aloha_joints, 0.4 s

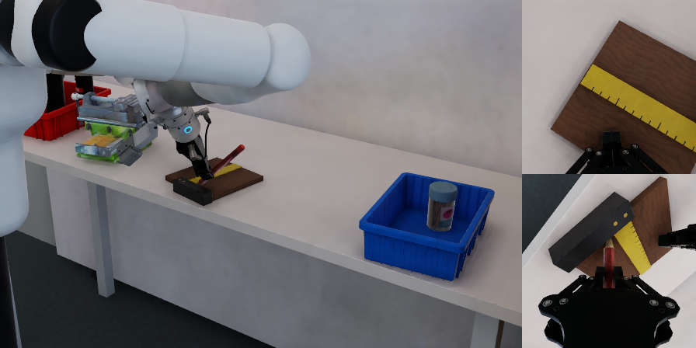R joints 77 22 -107 -91 -25 38 48, 501 -18 50, 57 11 -81, 55 69 47, 11. L joints -59 19 65 -48 -21 31 -45, 582 62 22, 24 -50 -83, -90 -43 -1, 0. Camera -476 -856 609, 74 54 -40, 59 -81 0
[-1.023, 0.329, 1.128, -0.838, -0.374, 0.533, -0.793, 0.00, 1.340, 0.380, -1.871, -1.587, -0.440, 0.664, 0.832, 0.15]

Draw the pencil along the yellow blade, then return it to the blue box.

[-1.016, 0.326, 1.138, -0.828, -0.370, 0.539, -0.794, 0.00, 1.337, 0.367, -1.862, -1.515, -0.427, 0.605, 0.818, 0.00]
